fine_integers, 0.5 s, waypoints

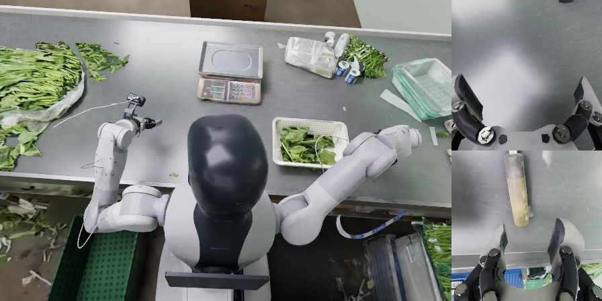R 322 -691 65, 6 -15 -99, 14 -98 15, 58. L 456 344 158, 78 -21 -59, -26 -97 0, 126. Camera -193 -9 1117, 46 0 -89, 5 -100 2
32165,-69056,6519,29833,2126,680,5756,45644,34444,15830,26782,-3552,13495,12620

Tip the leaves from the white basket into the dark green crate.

30013,-73557,12700,30202,-358,2506,6342,45644,34445,15830,26782,-3552,13495,12620
